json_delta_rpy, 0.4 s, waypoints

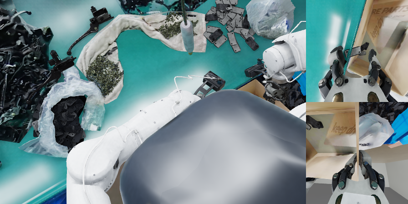R 44 -449 18, -46 10 -88, -18 -98 -2, 4. L 175 -243 22, -18 -46 -87, -94 -18 29, 71. Camera 179 12 1025, 14 -11 -99, -61 -79 0

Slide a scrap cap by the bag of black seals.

{"right": {"position": {"x": -0.1, "y": 0.2, "z": 0.1}, "rotation": {"roll": 0.1, "pitch": 0.0, "yaw": 0.0}, "grip": 0.00}, "left": {"position": {"x": 8.3, "y": 28.0, "z": 22.5}, "rotation": {"roll": -0.2, "pitch": 0.2, "yaw": 7.1}, "grip": 0.58}}
